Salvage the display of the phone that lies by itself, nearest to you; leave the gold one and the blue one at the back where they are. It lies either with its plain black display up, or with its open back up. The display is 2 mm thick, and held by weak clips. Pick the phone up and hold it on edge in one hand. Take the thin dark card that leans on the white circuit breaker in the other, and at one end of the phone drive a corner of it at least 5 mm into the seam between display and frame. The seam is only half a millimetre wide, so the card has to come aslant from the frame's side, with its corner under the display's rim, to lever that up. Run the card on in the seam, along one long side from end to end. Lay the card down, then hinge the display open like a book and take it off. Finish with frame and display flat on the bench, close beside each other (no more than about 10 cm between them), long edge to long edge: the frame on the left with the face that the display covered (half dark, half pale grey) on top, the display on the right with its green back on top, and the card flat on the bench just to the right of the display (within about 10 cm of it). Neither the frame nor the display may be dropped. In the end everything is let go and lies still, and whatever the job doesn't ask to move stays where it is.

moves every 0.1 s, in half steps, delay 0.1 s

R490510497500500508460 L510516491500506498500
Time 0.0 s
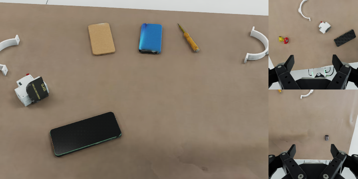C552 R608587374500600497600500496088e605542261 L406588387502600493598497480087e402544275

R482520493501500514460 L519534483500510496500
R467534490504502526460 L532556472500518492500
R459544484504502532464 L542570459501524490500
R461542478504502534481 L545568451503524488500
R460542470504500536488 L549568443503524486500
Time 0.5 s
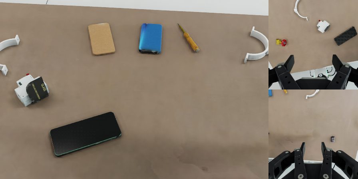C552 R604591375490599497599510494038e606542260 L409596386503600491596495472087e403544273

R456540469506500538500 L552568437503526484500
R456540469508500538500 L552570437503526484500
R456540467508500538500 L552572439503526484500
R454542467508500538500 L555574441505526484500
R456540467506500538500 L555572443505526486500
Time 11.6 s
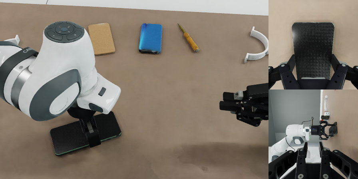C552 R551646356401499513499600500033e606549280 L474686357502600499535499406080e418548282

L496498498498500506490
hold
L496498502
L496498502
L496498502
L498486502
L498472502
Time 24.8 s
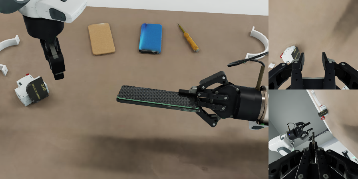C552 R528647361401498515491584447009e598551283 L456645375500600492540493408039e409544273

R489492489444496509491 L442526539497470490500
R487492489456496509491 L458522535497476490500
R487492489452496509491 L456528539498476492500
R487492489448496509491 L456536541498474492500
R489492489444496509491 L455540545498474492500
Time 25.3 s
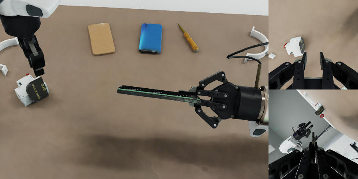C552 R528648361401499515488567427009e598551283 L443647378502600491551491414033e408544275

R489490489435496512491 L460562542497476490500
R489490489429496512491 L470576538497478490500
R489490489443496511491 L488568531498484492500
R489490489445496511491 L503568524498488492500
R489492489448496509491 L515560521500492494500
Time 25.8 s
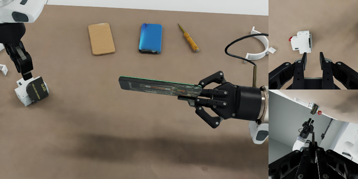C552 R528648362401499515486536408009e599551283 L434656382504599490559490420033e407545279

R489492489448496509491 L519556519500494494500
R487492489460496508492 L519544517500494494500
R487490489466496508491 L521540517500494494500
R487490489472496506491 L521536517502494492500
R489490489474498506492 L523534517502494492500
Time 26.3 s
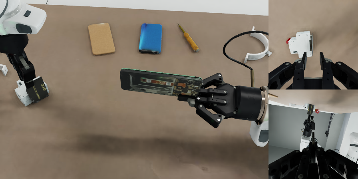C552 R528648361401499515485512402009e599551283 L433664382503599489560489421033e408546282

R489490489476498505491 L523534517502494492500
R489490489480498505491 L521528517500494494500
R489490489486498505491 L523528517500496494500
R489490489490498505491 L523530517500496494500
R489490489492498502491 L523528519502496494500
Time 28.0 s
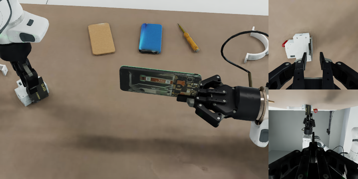C552 R528648361401499514486501401009e599551283 L435669381505599490561489421033e408547284

R494490492 L513508517
R496492494 L507504516
R498492496 L503500512
R500494496 L503498510
R502494498 L503496510
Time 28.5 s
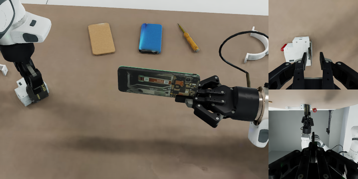C552 R527647360401498513487499401009e599551283 L436671383507599489562487422033e409548286

R502494498 L502496508
R502494498 L502496508
R502494498 L502498508
R502494498 L502498508
R502494498 L502498508
R502494498 L502498508
R502494498 L502498508
R502496498 L500498508
R502498496 L500498506
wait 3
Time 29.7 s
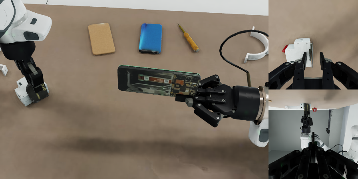C552 R527646360401498513487499401009e599550282 L437670384507599490562488423033e409548286

hold
hold
hold
hold
hold
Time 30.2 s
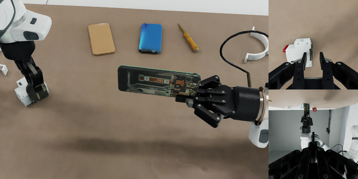C552 R527647360401498513487499401009e599550282 L437670384507599490562488423033e409548286

L500500498500502500466
L500500498500502500466
L500500498500500500468
L498500498500500500484
hold
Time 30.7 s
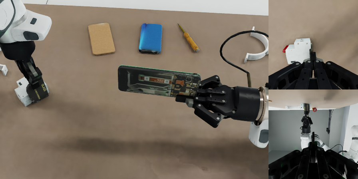C552 R527647360401498513487499401009e599550282 L437670384507599490562488422001e409548286

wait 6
L498486500
L498472500
L498446502
L498422502500496500498
L512402495498488498498
L525394486498478496498
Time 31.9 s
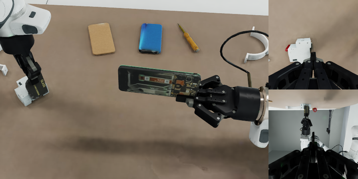C552 R527647360401498514486499401009e599550282 L437665385508599489562487422001e409548285

L545394475496464492498
L560398466493454490498
L570404462493448488498
L574406460491446488498
L576408459491446490498
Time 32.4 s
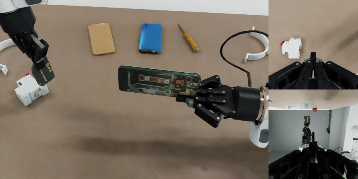C552 R527647360401498514486499401009e599550282 L446648382517598488576479439001e408545278

L574406458491444490498
L574406460491444490498
L572406460491444488498
L570408458491444488498
L570410458489444489498
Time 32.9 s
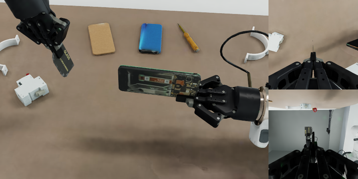C552 R527647360401498514486499401009e599550282 L462632377529595491590469468001e407543270

L568410458489444491498
L570410458489444491498
L570412460489444491498
L570418460491444488498
L568434460491444488498
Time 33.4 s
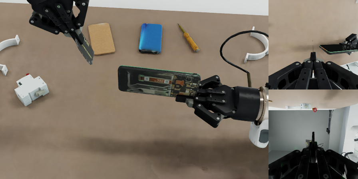C552 R527647360401498514486499401009e599550282 L476616371539592496592461501001e406542263

L568450462491442488498
L568470464493442488498
L568488464493442488498
L566498460493442490498
L564502458493442490498
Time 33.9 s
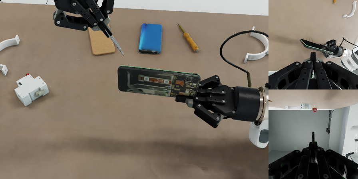C552 R527647360401498514486499401009e599550282 L491607366547588504583454533001e405542257

L562500458493440488498
L562500458493440488498
L560500458493440488498
L558500461493442488498
L558498461493442488498
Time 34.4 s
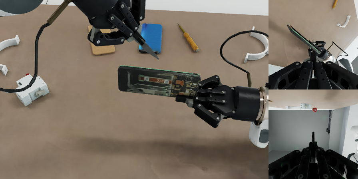C552 R527647360401498514486499401009e599550282 L506606360551585515562452561001e407542252

L556498463493442488498
L554500467495442488498
L550500471495442490498
L543504475498444494498
L537506480500448498498
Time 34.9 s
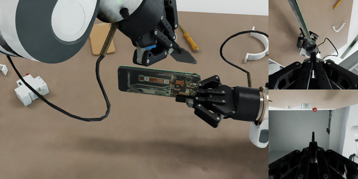C552 R527647360401498514486499401009e599550282 L522605353553581525533453582001e410543249

L519506489502462500498
L514512495504472502498
L506516504506478504498
L504518508506482504498
L504522508506488504498
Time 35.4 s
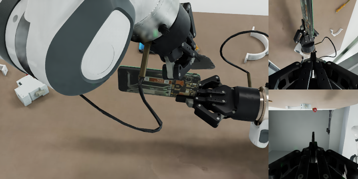C552 R527647360401498514486499401009e599550282 L529606349550580532516455588001e413543247

L504526508506492504498
L505528510506494506498
L507528510506494506498
L507528510506494506498
L509526510506494504498
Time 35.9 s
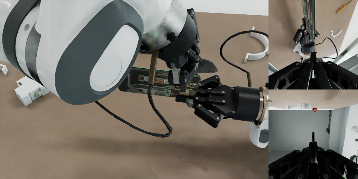C552 R527647360401498514486499401009e599550282 L531609349549581533514455588001e414543248

L507522510506496504498
L503518510506496504498
L498514508506496504498
L496512508506496504498
L496510508506496504498
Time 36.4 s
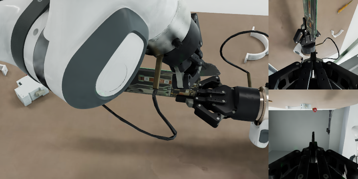C552 R527647360401498514486499401009e599550282 L532611349549581533514455588001e415543249

L496510508506496504498
L496510508506496504498
L496510508506496504498
L496510508506496504498
L496510506506496504498
L496508504504496504498
L498504502
hold
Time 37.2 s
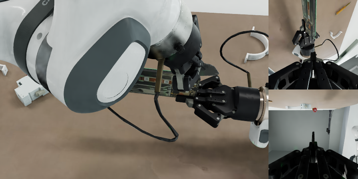C552 R527647360401498514486499401009e599550282 L532612349547580536513453588001e415543249

hold
hold
hold
hold
hold
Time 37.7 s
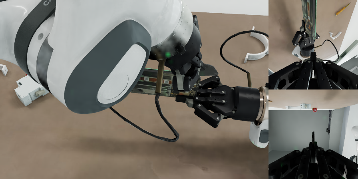C552 R527647360401498514486499401009e599550282 L532612350547581537512453587001e415543249

hold
L498500502
L496500504
L494504508
L493506510
L493510510
L494514508
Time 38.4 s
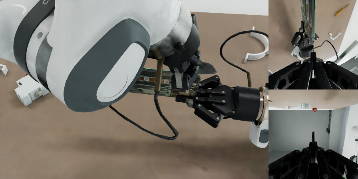C552 R527647360401498514486499401009e599550282 L531612351546580537512453587001e415543250

L496518506
L496520504
L498520502
L498520502
L498520502
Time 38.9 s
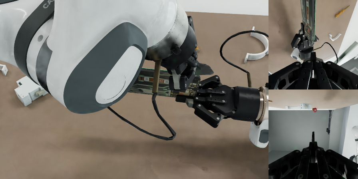C552 R527647360401498514486499401009e599550282 L530614352546580537511453588001e416543250

L498522502
L496522502
R498498500 L494524504
R496496500 L494524506
R496496500 L494526506
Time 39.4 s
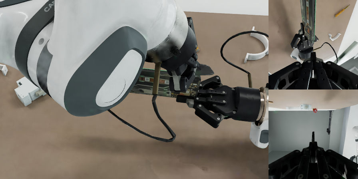C552 R527647360401499514486499401009e599550282 L531614352547580538511452587001e416543250

R496496500 L492526506
R496494500 L492526506
R496494498 L492526506
R496494498 L492526506
R496494498 L492526506
R496494498 L492526506
R496494498 L492526506
R496494498 L492526506
R496494498 L492526506
R496494498 L492526506
R496494498 L492526506
R496494498 L492526506
R496494498 L492526506
R496494500 L492526506
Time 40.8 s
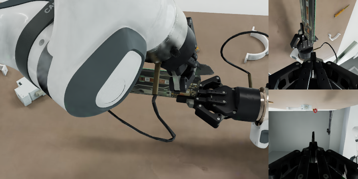C552 R527647360401499514486499401009e599550282 L531614352547579539510452587001e416543251

L492530506496504502498
R504502506 L492530506496504504498
R504502506 L492530508496504502498
R504502506 L492528508496504502498
R504500506 L493528510496504502498
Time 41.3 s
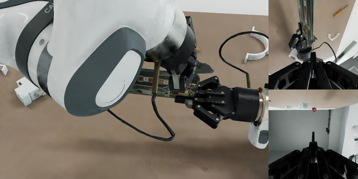C552 R526647359401498513487499401009e599550282 L531615353547579539510451587001e416543251

R504500506 L493526510
R504500506 L492526508
R504498506 L492526508
R504498506 L492526508
R504498506 L492526508
R504498506 L492526508
R504498506 L492524508
R504498506 L492524506
R504498506 L492524506
R502498506 L490526503496504504498
R502498506 L490526499496504504498
R502498504 L489528491494504504498
R502498504 L489530483494504502498
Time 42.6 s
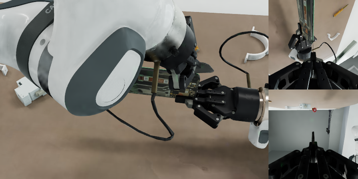C552 R526647360401498513487499401009e599550282 L531615353548579539511451586001e416543252

R502498504 L489532477492504502498
R502498504 L488534469492504502498
R502500504 L488532469486502503498
R502500504 L488532467480502503498
R502500504 L488530471474502506498
R502500504 L488530473468502506498
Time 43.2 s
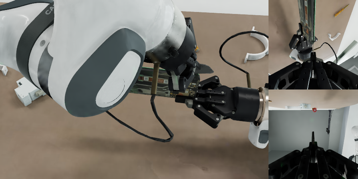C552 R526647360401498513487500401009e599550282 L531616353547580538511452587001e416543252

R502500504 L491526479462504506498
R506500506 L495528480460504504498
R508500508 L499528482458504504498
R508500508 L503526482458504502498
R508500506 L509522479460502502498
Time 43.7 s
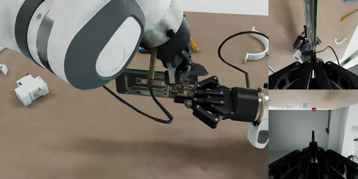C552 R526647359401498513487500401009e599550282 L528617354544586527511465593001e416543256

R506500506 L511518477462498500498
R504500504 L511518475464494500498
R502500502 L510518473464490500498
L508518469466490500498
L508518469466490500498
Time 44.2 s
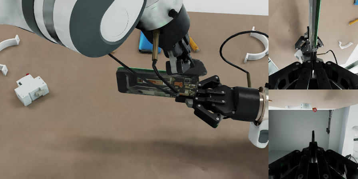C552 R527647360401498513487500401009e599550282 L528618356543589517507478597001e416544263

L508516467470492500498
L508516465472494502498
L508516463476496501498
L508514463480498501498
L508514461482500501498
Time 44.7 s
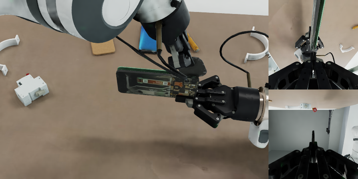C552 R527647360401498513487500401009e599550282 L528618357542590512501486599001e417544267

L508514461484502501498
L506514462484502501498
L508514461484502501498
L508514461484502501498
L508514461484502501498
L506512464486504501498
L506512466488506501498
L506510470490508501498
L506508474494512498498
L507508480496514498498
L507506484500516498498
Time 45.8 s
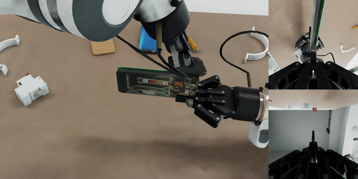C552 R527647360401498513487499401009e599550282 L528618357542590511502486599001e417544267

L507504488502516496498
L508502492502516496498
R498504498 L502502494504516496498
R498504496 L498502494504514496498
R496506494 L486502495504510494498
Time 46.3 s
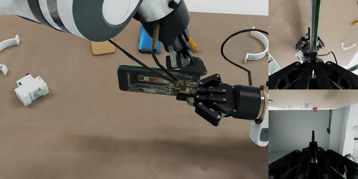C552 R527646361401498514486499401009e599550282 L529618358543590512510482598001e417544267

R496506494 L476500495504508494498
R496504492 L462500496504504494498
R494502492 L450498495506502496498
R493502490 L436496494
R493502490 L429492492
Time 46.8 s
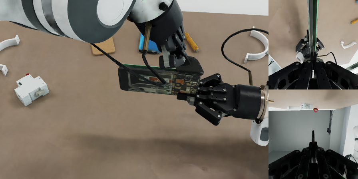C552 R528646361401499514486499401009e599550282 L526620359545589512513480597001e416544266

R493504490 L427488488
R493506490 L427484486
R493508488 L427484486
R493508488 L427482484
R493508488 L429482484
